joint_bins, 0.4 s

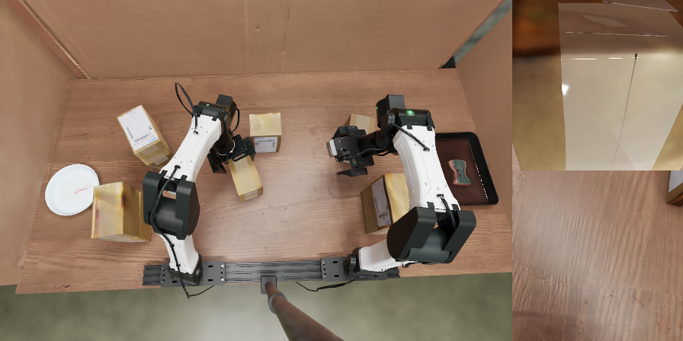R joints -7 97 85 -79 -34 -111, 314 -196 186, 7 52 -85, 97 16 18, 93. L joints -17 114 95 -77 17 -36, 326 100 118, -19 -27 -94, 37 -91 19, 94. Camera 34 43 908, 32 0 -95, -3 -100 -1

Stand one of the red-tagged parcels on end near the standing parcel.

128 128 128 128 128 128 254 127 130 122 135 128 127 255
